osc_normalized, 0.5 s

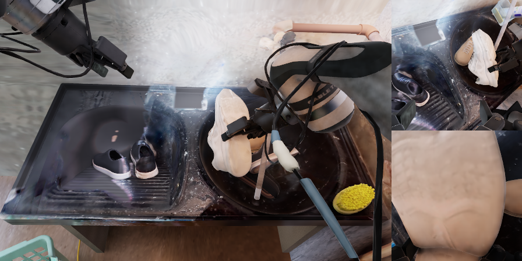R 428 -116 104, 4 63 -77, 35 -73 -58, 85. L 440 168 332, 15 -51 -85, -49 -78 38, 89. Camera -2 7 707, 61 -2 -79, -1 -100 2

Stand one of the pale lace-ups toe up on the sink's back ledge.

[-0.005, 0.181, 0.295, 0.216, -0.125, 0.244, 0.01, 0.060, -0.122, 0.025, -0.260, 0.002, -0.271, -0.99]
